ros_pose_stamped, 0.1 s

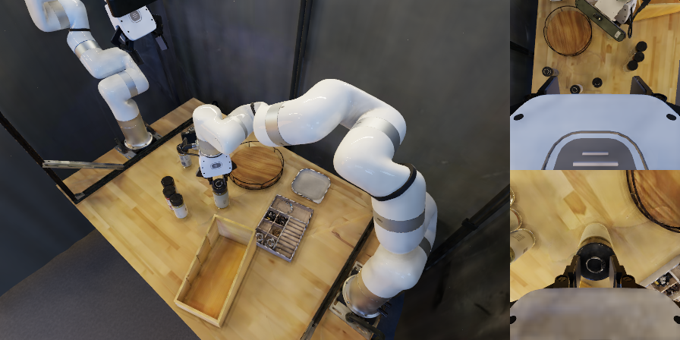R -13 20 145, -1 0 -100, 81 -59 -1, 36. L 39 278 488, 6 -41 -91, -100 -7 -3, 89. Camera -386 -436 895, 50 40 -77, 62 -79 0
right_pose: {position: {x: -0.0131, y: 0.0200, z: 0.1454}, orientation: {x: -0.892, y: -0.452, z: 0.002, w: 0.002}}
right_gripper: {position: 0.0355}
left_pose: {position: {x: 0.0393, y: 0.2782, z: 0.4884}, orientation: {x: 0.711, y: -0.670, z: 0.166, w: 0.134}}
left_gripper: {position: 0.0888}

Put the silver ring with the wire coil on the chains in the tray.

right_pose: {position: {x: -0.0125, y: 0.0191, z: 0.1421}, orientation: {x: -0.892, y: -0.453, z: 0.003, w: 0.000}}
right_gripper: {position: 0.0346}
